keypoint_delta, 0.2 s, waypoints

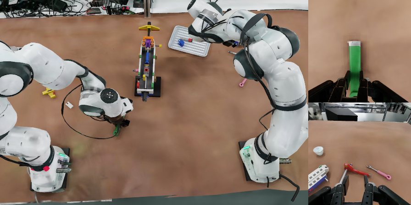R 447 1042 867, 76 63 -15, -11 -9 -99, 36. L -188 1199 436, -2 100 1, 96 2 -28, 23. Camera 1221, 0 90 43, 100 0 0

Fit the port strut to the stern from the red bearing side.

R523526533486518494469526488 L513498507483499507528501494
